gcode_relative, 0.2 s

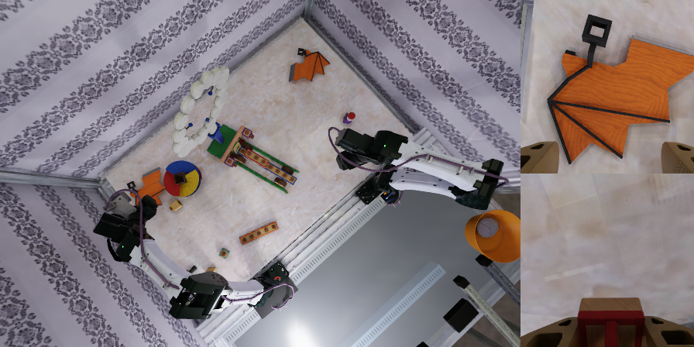R 164 -230 105, 3 4 -100, -32 -94 -5, 30. L 528 454 108, 58 -7 -81, 1 -100 9, 58. Camera 259 98 950, 9 -6 -99, -65 -76 -1

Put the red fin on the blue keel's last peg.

T1 G91 G1 X6.6 Y21.5 Z2.9 A0.2 B-0.4 C5.6 S0.0
T2 G91 G1 X22.6 Y12.7 Z-12.1 A1.9 B-2.5 C-3.4 S58.4
